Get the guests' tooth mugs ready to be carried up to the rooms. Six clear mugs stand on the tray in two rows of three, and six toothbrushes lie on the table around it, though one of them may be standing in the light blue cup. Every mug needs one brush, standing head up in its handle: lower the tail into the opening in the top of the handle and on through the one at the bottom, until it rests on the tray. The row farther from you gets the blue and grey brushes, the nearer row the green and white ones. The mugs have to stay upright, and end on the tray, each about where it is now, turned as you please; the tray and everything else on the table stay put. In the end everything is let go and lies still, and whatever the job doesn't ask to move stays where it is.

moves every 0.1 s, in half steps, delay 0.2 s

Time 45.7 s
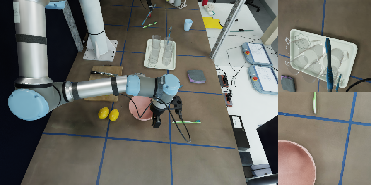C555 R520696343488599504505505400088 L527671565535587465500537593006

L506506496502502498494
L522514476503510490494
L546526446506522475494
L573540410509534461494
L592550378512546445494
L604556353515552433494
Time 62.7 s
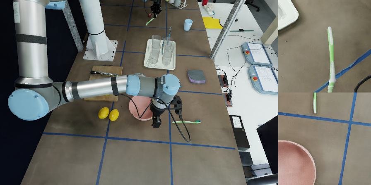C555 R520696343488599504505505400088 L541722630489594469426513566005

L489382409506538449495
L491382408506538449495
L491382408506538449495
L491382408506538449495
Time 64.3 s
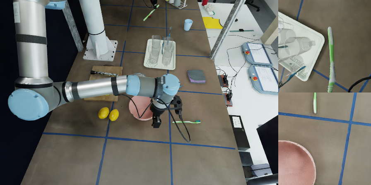C555 R520696343488599504505505400088 L538686602528591470473537589005

L502502498502502498495
L505506488501510492495
L510510471503522482495
L514514449502536470495
L518518430503550458495
L519518410502560448495
L517514394503568438495
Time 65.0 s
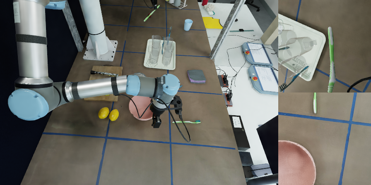C555 R520696343488599504505505400088 L540687598532589468485538591005

L512510383502572428495
L504504375502572422495
L494496374501570418495
L484488379501564416495
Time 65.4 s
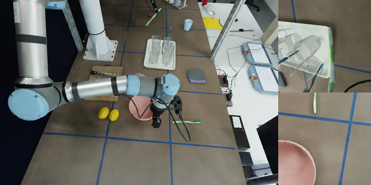C555 R520696343488599504505505400088 L542689585544579457522536590005

L475482388501558416495
L468478400501550420495
L465476415502540424495
L462476431500532432495
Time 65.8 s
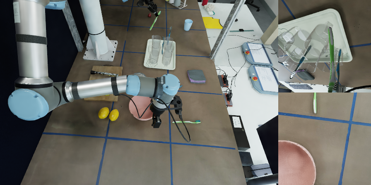C555 R520696343488599504505505400088 L540687571556561444556522580005

L466478449501524442495
L469482462500516454495
L476488476501510466495
L483494485500506478495
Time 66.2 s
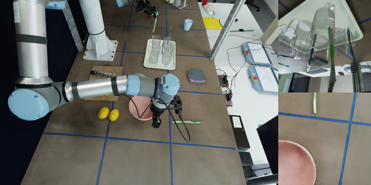C555 R520696343488599504505505400088 L536684562563545436570504571005

L489498493501504488495
L494502497500502494495
L496504498
L498504498
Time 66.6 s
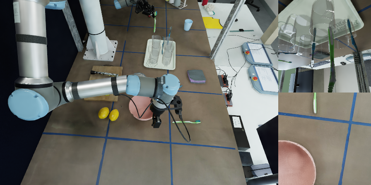C555 R520696343488599504505505400088 L534682561565539435572498569005

L498504498
hold
hold
hold
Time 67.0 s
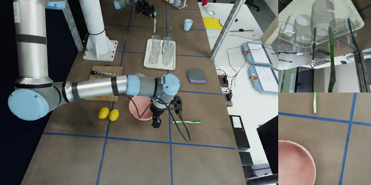C555 R520696343488599504505505400088 L534683561565538434572497569005

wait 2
L500512502
L500522500
L500534500
L500534500
L500538500
L500540500
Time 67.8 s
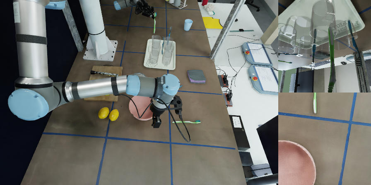C555 R520696343488599504505505400088 L534686561565539434572498569005

L500544500
L500546498
L500548498
L500548498
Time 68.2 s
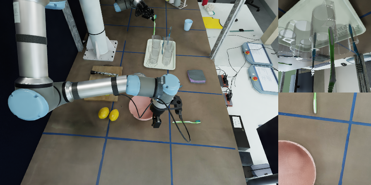C555 R520696343488599504505505400088 L534691561565539434572498569005

L500550498
L500548498
L500540500
L502538500
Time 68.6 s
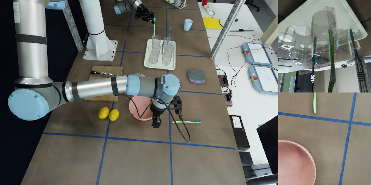C555 R520696343488599504505505400088 L534697560565539434572498569005

L502536500
L502536500
L500534498
L500532498
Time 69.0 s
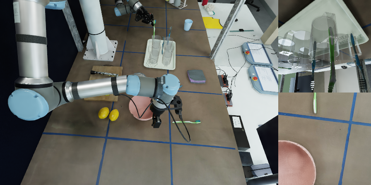C555 R520696343488599504505505400088 L534701560565539434572498569005

L500528498
L500526500
L500524500
L500522500
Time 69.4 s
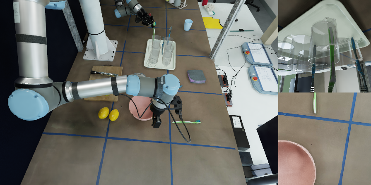C555 R520696343488599504505505400088 L534705560565539434572498569005

L500518500
L500516500
L500514500
L500514500
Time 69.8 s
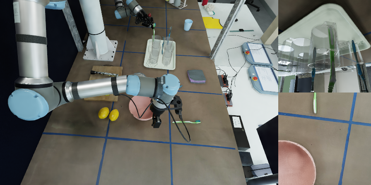C555 R520696343488599504505505400088 L534708560565539434572498569005

L500512500
L500512500
L500510500
L500510500
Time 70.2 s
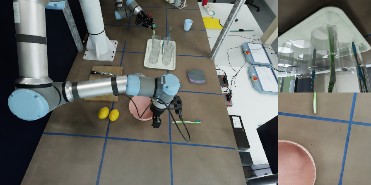C555 R520696343488599504505505400088 L534709560565539434572498569005

L500508500
L500508500
L500508498
L500508498
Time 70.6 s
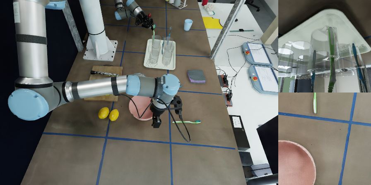C555 R520696343488599504505505400088 L534711560565539434572498569005

L500508500
L500508500
L500508500
L500508500
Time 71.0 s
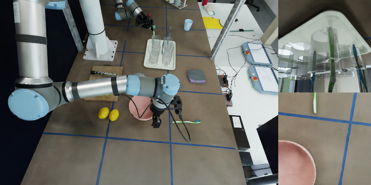C555 R520696343488599504505505400088 L534712560565539434572498569005

L500506500
hold
hold
hold
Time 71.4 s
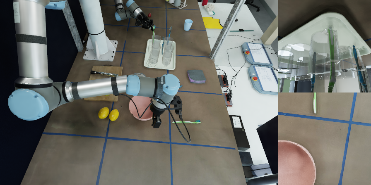C555 R520696343488599504505505400088 L534713560565539434572498569005

hold
hold
L500500500500500500537
L500498500500500500537
L498498502500500500537
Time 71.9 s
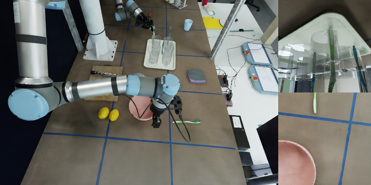C555 R520696343488599504505505400088 L534713560565539434572498569005

L498498502500500500537
L483478517500500500525
L469458533500500500511
L454440546
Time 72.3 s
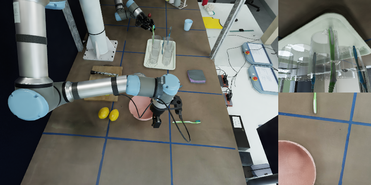C555 R520696343488599504505505400088 L534712560565539434572497569042

L444428555
L477418568510498503500
L514410579523498506500
L527428564520498504500
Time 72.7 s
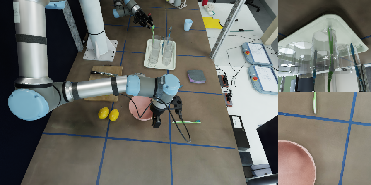C555 R520696343488599504505505400088 L529706566565539434572497569042

L530448548516498505500
L518468529510500503500
L511482515
L505490508
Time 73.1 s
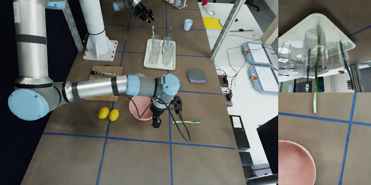C555 R520696343488599504505505400088 L531698573564545438572493569042

L502494504
L502496502
hold
hold
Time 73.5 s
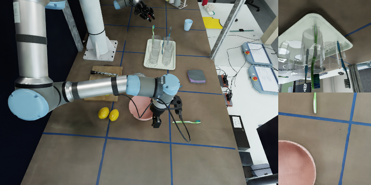C555 R520696343488599504505505400088 L532697574564547439572493569042

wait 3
R506504503
R523518514496494498500
R551538530494488495500
R583562553489480489500
R611586583489472485500
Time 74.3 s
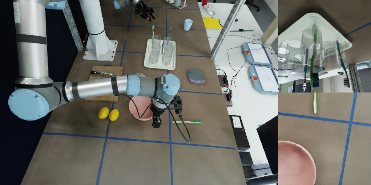C555 R521698344488599503506504400088 L532696574564546439572493569042

R634608617488468479500
R647626655492464473500
R615602631494472478500
R613610659498470474500
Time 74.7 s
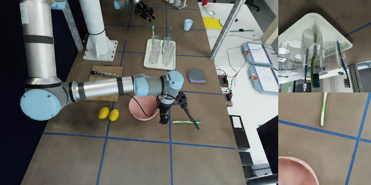C555 R535708354495600497518498402088 L532697574564546439572493569042

R608616688504470472500
R604626722508468469500
R579600684508474475500
R564600699514476475500
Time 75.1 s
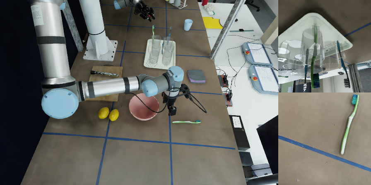C555 R549722374506600496530495405088 L532697574564546439572493569042

R549594703516478477500
R537588706520480476500
R526578693520482480500
R515560653517486485500
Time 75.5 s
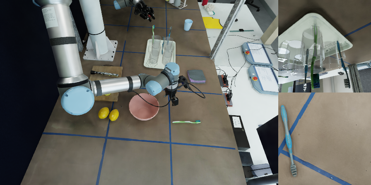C555 R557734398517599503539496408088 L532697574564547439572493569042

R506540604511492489500
R503522562507496493500
R501512532
R501506516
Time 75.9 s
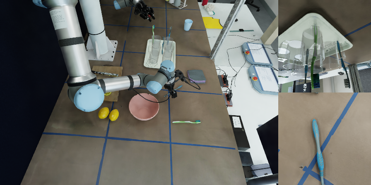C555 R558740415523597510543500410088 L532697573564547439572493569042

R501504508
R500502504
hold
hold
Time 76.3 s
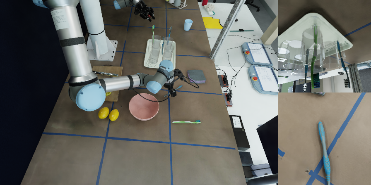C555 R558741417523597512544500410088 L532697573564547439572493569042

hold
hold
R500502500500500500460
R500504500500500500460
R500506500500500500460
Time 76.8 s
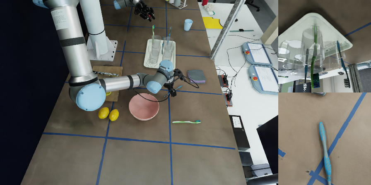C555 R558741417523597512544500410088 L532697574564547439572493569042

R498506500
R498506500500500500465
R498508500500500500481
R498508500500500500490
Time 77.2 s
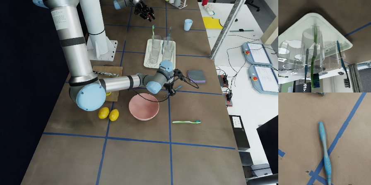C555 R558742417523597512544500410047 L532697574564547439572493569042

R498508500500502500490
R498508500
R498508500
R498508500
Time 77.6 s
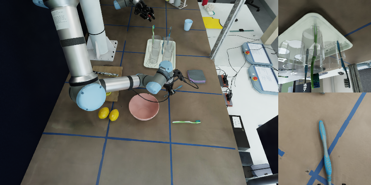C555 R558743417523597511543500410038 L532697574564547439572493569042

R498508500
R498508500
R498508500
R498508500
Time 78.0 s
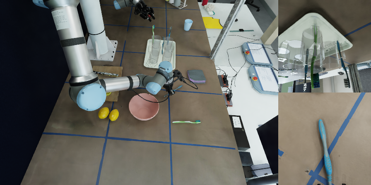C555 R558744417523597511543500410038 L532696574564546439572493569042

R498508500
R498508500500502500484
R500508500500502500484
R500508500500502500484
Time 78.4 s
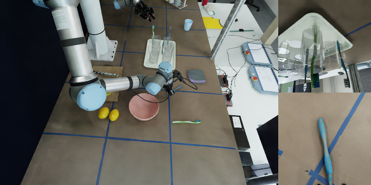C555 R558745417523597511543500410038 L532696574564546439572493569042

R500508500
R500508500
R500508500
R500508500
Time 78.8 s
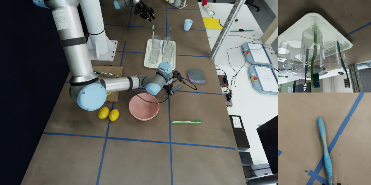C555 R558746417524597511542500409022 L532696574564546439572493569042

R500508500
R500508500
R500508500
R500508500
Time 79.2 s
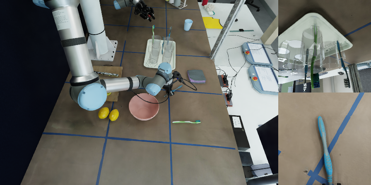C555 R558747417524597511542500409022 L532696574564546439572493569042

R500508500
R500508500
R500508500
R500500500
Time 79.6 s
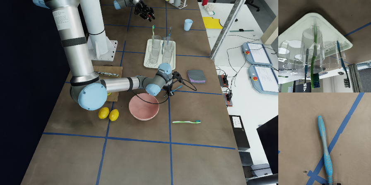C555 R558747417524596511542500409022 L532696574564546439572493569042

R500500500
R500498500
R498496500
R498494498
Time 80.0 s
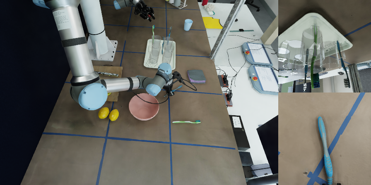C555 R558747417524596511542500409022 L532696574564546439572493569042

R498492498
R498492498
R500494498500500500478
R500496498500500498478
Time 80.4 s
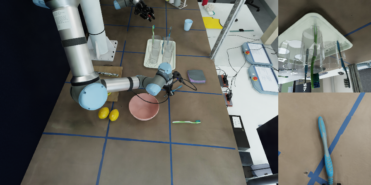C555 R558747417524597511542500409022 L532696574564546439572493569042

R500498498500500500478
hold
R500498498500500500493
hold
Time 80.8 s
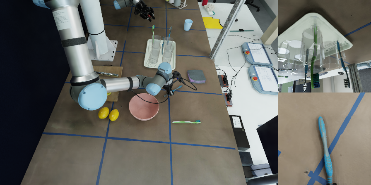C555 R558747417524596511542500409005 L532696574564546439572493569042

hold
hold
hold
hold
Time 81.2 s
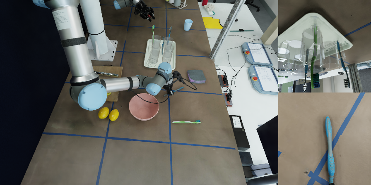C555 R558746417524596511542500409000 L532696574564546439572493569042

hold
R500500500500500500522
R502500502500500500522
R502498502500500500522
R502496502500500500522
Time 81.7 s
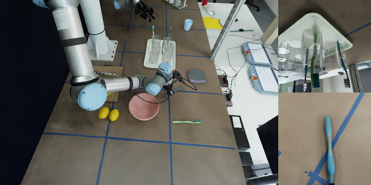C555 R558746417524596511542500409000 L532696574564546439572493569042

R502496504500500500507
R502496504
R504498504
R502502504
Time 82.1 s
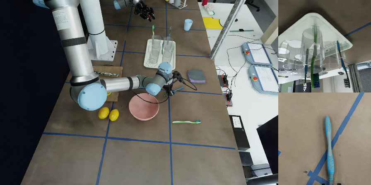C555 R558746417524597511542500409023 L532696574564546439572493569042

R502502504
R502506502
R502508502
R500508502
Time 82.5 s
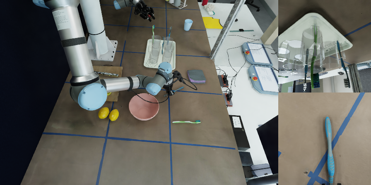C555 R558746417524597511542500409023 L532696574564546439572493569042

R500508502
R500510502
R500510502
R500510502
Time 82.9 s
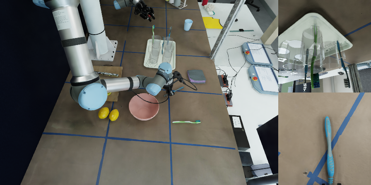C555 R558747417524596511542500409023 L532696574564546439572493569042

R500508502
R500508502
R500508502
R500500500
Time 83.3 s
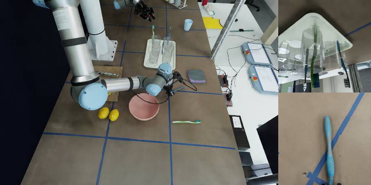C555 R558748417524596511542500409023 L532696574564546439572493569042

hold
R498498500
R498496500
R500494500
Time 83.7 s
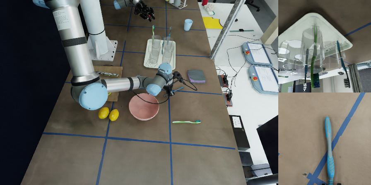C555 R559748417524596511542500409023 L532696574564546439572493569042

R500494500
R500496500
hold
hold
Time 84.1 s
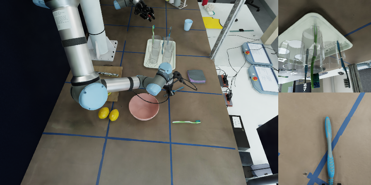C555 R559747417524596511542500409023 L532697574564547439572493569042

hold
R500500500500500500478
R500502500500500500478
R500502500500500500478
hold
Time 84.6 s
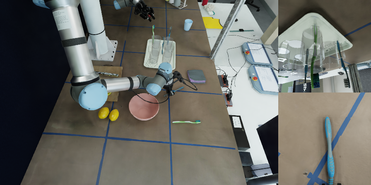C555 R559747417524596511542500409023 L532697574564547439572493569042

R500502500500500500493
R500502500500500500495
R500502500500500500495
R500502500500500500495
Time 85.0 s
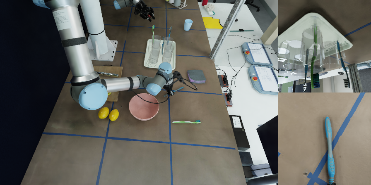C555 R559747417524596511542500409006 L532697574564547439572493569042

R500502500500500500514
R500502500500500500509
R500502500500500500509
R500502500500500500509
hold
